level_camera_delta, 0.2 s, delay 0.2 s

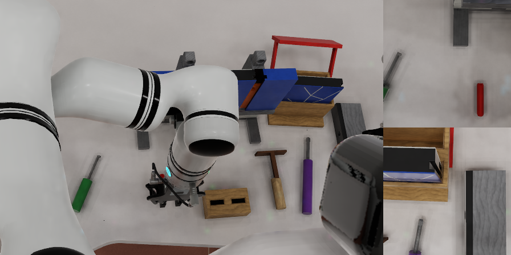R 475 791 328, -1 100 0, 100 1 7, 61. L 111 802 220, 0 100 0, 99 0 12, 18. Camera 860, 17 90 40, 98 -18 0

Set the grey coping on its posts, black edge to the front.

R500536501500500500501 L500500500500500500499
